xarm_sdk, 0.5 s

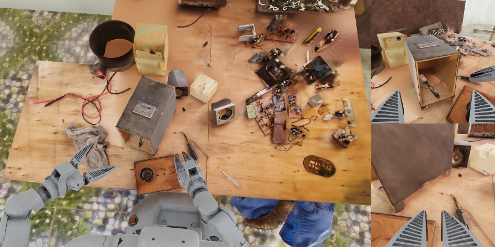R 397 11 77, 73 37 -57, 43 -90 -4, 26. L 327 305 232, 69 -58 -44, -64 -77 0, 119. Camera 31 -29 1407, 36 2 -93, 8 -100 1
right.set_servo_cartesian([396.8, 11.2, 76.8, -176.1, -54.8, 22.3])
right.set_gripper_position(185)
left.set_servo_cartesian([327.0, 304.9, 231.8, 179.5, -63.9, -39.3])
left.set_gripper_position(842)

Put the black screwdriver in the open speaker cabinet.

right.set_servo_cartesian([411.6, -39.3, 63.0, -178.6, -55.0, 27.9])
right.set_gripper_position(200)
left.set_servo_cartesian([327.1, 305.0, 231.9, 179.5, -63.9, -39.2])
